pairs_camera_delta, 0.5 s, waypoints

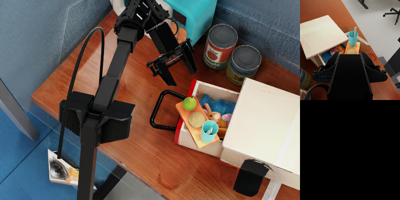R 60 -50 806, 49 85 18, -82 52 -23, 42. Camera 915, 0 -41 -91

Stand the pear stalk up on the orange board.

position x=+0 y=-1 z=-2 rotation rx=-0.1 ry=+0.2 rz=-0.2 grip=+1
